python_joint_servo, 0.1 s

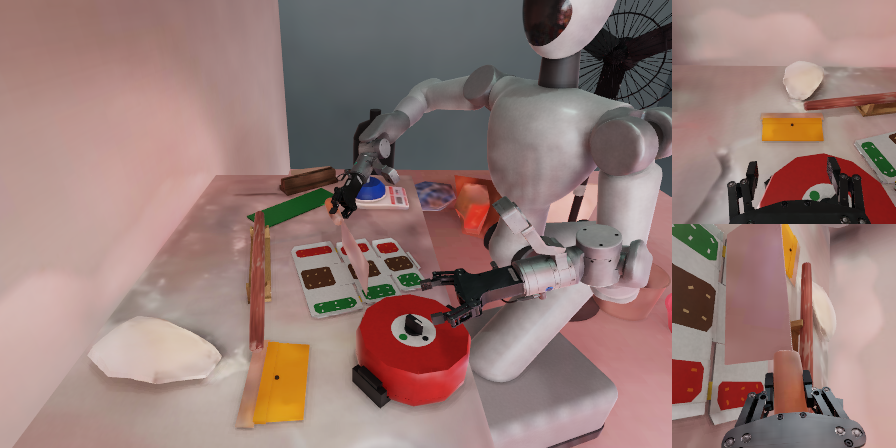R joints 34 72 -60 -108 -5 -6 9, 477 -160 125, 65 64 -42, 51 4 86, 28. L joints 4 11 -30 -124 -1 50 -48, 464 320 212, 92 -26 -30, -26 -96 4, 70. Camera 762 745 646, -25 -82 -51, -95 30 -1
right.servo_j([0.586, 1.257, -1.040, -1.893, -0.093, -0.107, 0.163])
right.gripper.move(0.028)
left.servo_j([0.069, 0.194, -0.522, -2.165, -0.012, 0.868, -0.831])
left.gripper.move(0.070)

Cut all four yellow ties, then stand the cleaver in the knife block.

right.servo_j([0.589, 1.227, -1.048, -1.853, -0.109, -0.120, 0.162])
right.gripper.move(0.000)
